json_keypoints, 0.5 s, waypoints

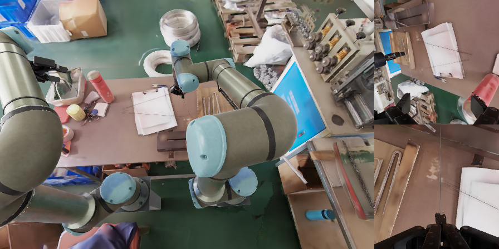R 465 -24 158, 3 1 -100, -28 96 0, 1. L 427 459 381, 26 -66 -70, 11 74 -66, 88. Camera -118 -20 935, 46 -2 -89, -6 -100 0
{"right": {"points": [461.5, -24.7, 278.1, 467.6, -34.2, 158.2, 461.7, -14.0, 158.2]}, "left": {"points": [395.5, 538.1, 465.7, 432.8, 498.9, 345.8, 421.2, 418.8, 416.7]}}

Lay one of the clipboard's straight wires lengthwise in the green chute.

{"right": {"points": [423.9, -224.4, 294.1, 430.5, -232.7, 174.2, 426.4, -213.0, 174.3]}, "left": {"points": [395.5, 537.9, 465.6, 432.8, 498.7, 345.8, 421.2, 418.6, 416.7]}}
